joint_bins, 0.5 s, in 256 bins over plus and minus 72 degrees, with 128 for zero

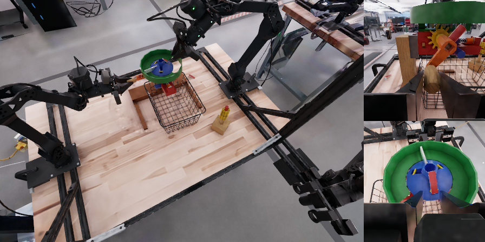R joints -14 70 79 -55 -1 -3, 77 -136 306, 14 68 -72, 98 -19 2, 20. L joints 33 92 31 54 36 4, 139 60 189, -4 -99 -9, -100 4 -2, 19. Camera -445 102 774, 44 -23 -87, -46 -89 1

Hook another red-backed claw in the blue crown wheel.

128 128 128 128 128 128 63 132 122 136 114 132 128 0
